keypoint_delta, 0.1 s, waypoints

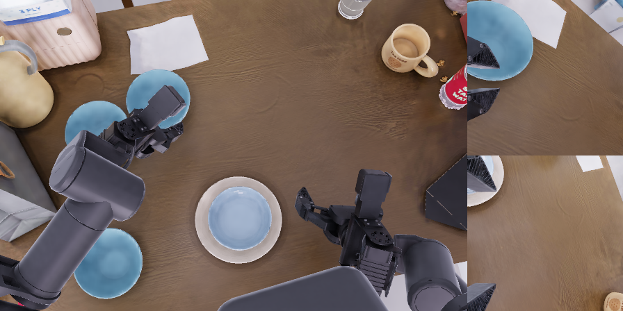R 192 979 166, -12 79 60, 98 19 -5, 108. L -130 997 317, 31 84 45, 65 16 -74, 28. Camera 1114, 0 97 24, 100 0 0

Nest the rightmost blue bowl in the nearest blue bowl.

R501499499504500501495500502 L506510504495500505501500498
